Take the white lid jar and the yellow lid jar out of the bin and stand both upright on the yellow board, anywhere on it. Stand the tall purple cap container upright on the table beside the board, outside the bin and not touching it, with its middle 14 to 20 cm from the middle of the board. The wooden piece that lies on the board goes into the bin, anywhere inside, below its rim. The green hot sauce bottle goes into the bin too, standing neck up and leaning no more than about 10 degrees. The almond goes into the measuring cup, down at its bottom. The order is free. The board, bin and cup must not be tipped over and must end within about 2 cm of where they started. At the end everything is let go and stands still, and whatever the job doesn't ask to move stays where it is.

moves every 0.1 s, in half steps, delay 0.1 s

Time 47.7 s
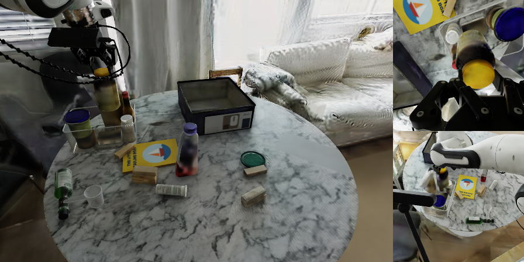C535 R427578433503597523401501511054e374485313

R623522389506494501490
R629522417508494502490
R638524462510494503490
R645528496508494502490
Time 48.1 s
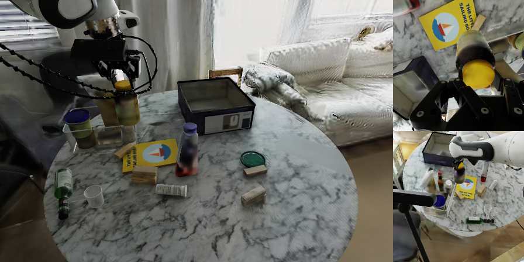C535 R449580417504597523401501511054e378485311

R639560522506494501490
R627592537505494503490
R585622536504494502490
R549636531503494504490
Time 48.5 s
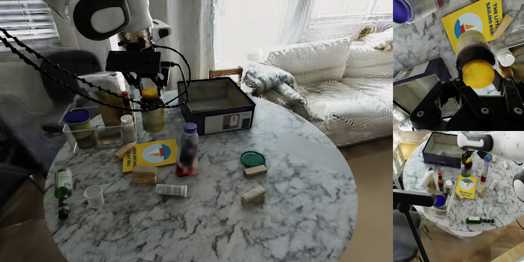C535 R468590417504597523401501510054e385491318

R521622529505494503490
R508598524508496502490
R506566519509496500490
R507540513509498500490
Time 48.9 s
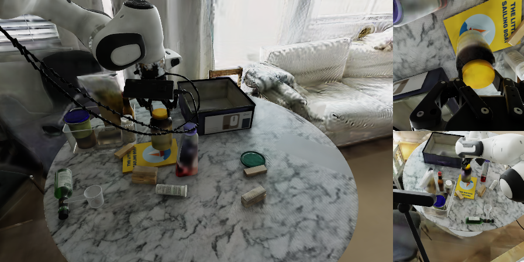C535 R470606419503598521400501509054e389498326

R506526510511498501490
R507522508511498501490
R505514507511498501490
R506510505509498500490
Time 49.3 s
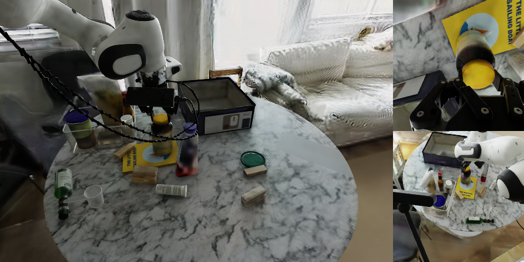C535 R470611420503598522400501509054e391501328

R504510504509498500490
R504510504508498502490
R504508504508498502490
R504508504508498502490
R504508504508498502490
R504508504508498502490
R504508504508498502490
R504510502506498501490
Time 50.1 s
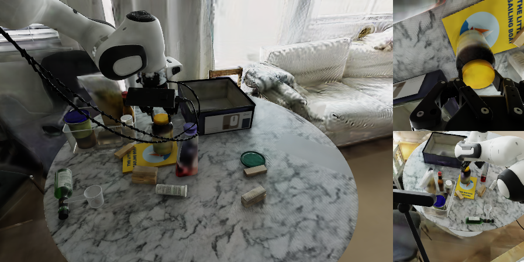C535 R470611421502597523400500509054e391501328

R502510501
R500510500
R498510499
R499510497
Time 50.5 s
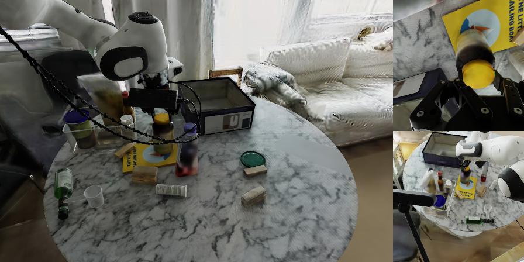C535 R471611421501597525400499508054e392501327

R499510497501500498519
R499510497501500498519
R499510497501500498519
R498510495500500500512
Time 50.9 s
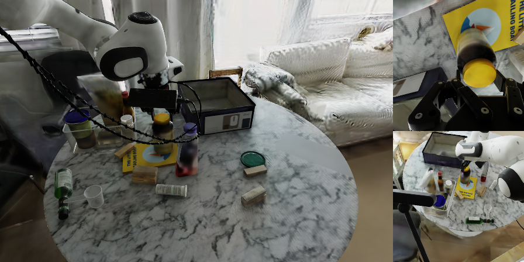C535 R471611422502597526400500508069e392501327

R497512492
R496514491
R493514492
R493514492
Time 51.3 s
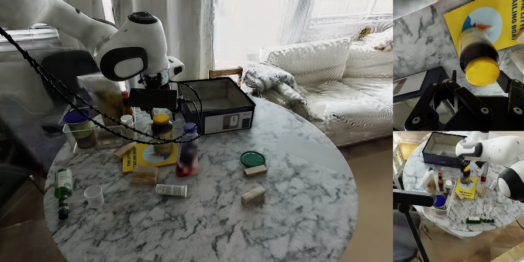C535 R471611422502596526400500509072e392501327

R492512494
R493510492
R495510493
R495510493
R495508493
R495508493
R492484494
R490460493
R454434488495514502500
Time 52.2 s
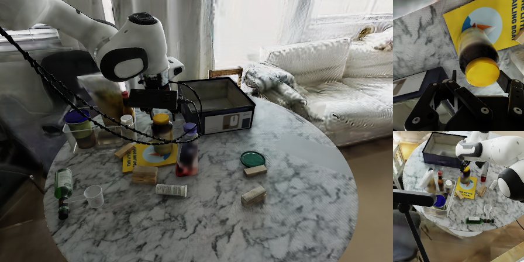C535 R471610422503596527400500508072e391500327

R418416481491530504500
R366432482485554508500
R326456482479570510500
R318484505479578510500
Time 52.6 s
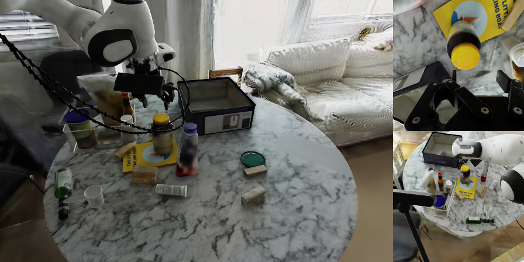C535 R462600425505597525403499524072e386496325

R331500525478580509500
R377528528481568506500
R422552521484556501500
R472562506486538497500
